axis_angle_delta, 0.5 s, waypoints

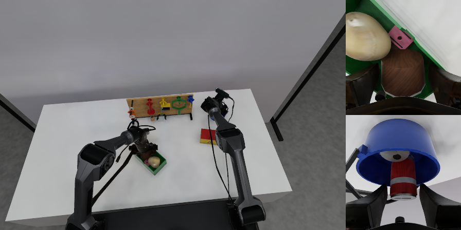R 605 -350 67, 44 -49 -75, 75 66 1, 50. L 351 101 46, 2 -2 -100, 7 100 -2, 72. Camera -89 -33 1042, 56 -3 -83, -8 -100 -2

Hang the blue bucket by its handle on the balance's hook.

right position: -0.8 0.6 2.3; rotation: 0.50 0.65 -0.58 0.5; gripper: 5.0
left position: 0.0 0.2 2.7; rotation: 0.10 -0.74 0.67 0.4; gripper: 7.2
